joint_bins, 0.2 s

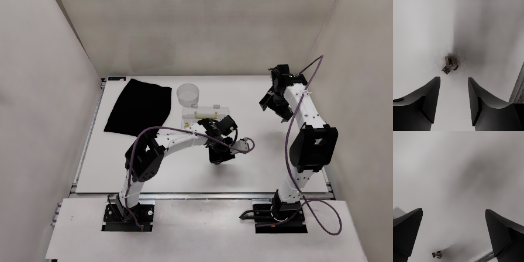R joints 2 106 100 -68 17 44, 388 -316 166, 29 -29 -91, -70 -71 1, 86. L joints -56 117 93 -48 12 30, 225 -66 66, 1 -37 -93, -100 -3 0, 40. Camera -183 23 954, 52 1 -85, 0 -100 -1

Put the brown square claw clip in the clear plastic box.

128 128 128 128 128 128 254 128 129 123 135 128 128 121
